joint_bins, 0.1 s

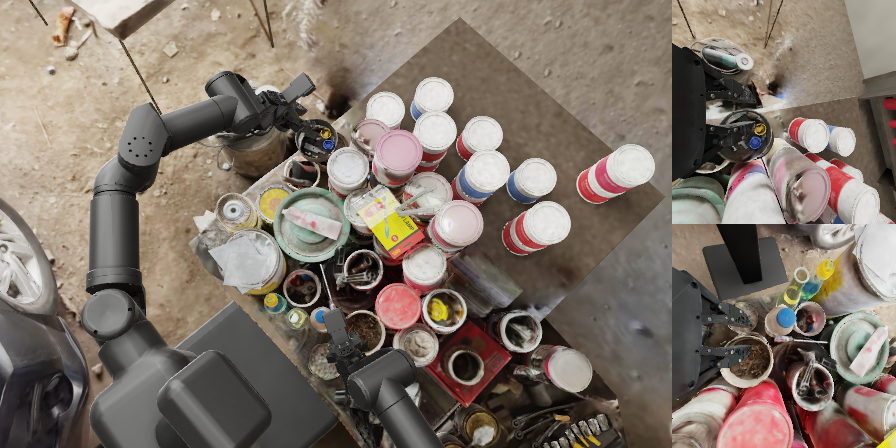R joints -82 -42 105 -123 -93 57 -24, 300 -56 160, 8 25 -97, 96 -29 0, 36. L joints 99 122 78 -62 91 36 -3, 579 483 162, 50 -4 -87, -9 -100 -1, 39. Camera 291 -26 1540, 12 16 -98, 80 -61 0

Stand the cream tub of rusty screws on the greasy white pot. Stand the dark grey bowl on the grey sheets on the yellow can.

128 128 128 128 128 128 128 80 128 129 128 129 128 128 127 88
